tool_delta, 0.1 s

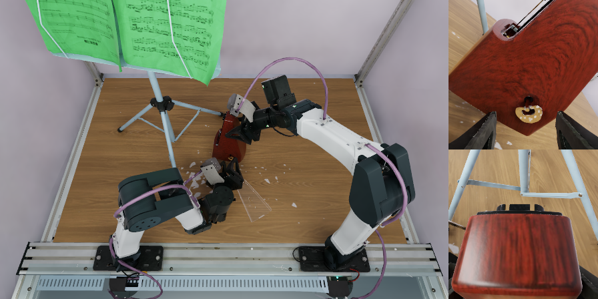R 22 655 461, -80 58 17, 22 1 98, 60. L 16 763 393, 21 12 97, 75 -66 -9, 46. Camera 847, 0 86 50, 100 0 0

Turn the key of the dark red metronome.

R500500500500500500490 L501502508499500483499
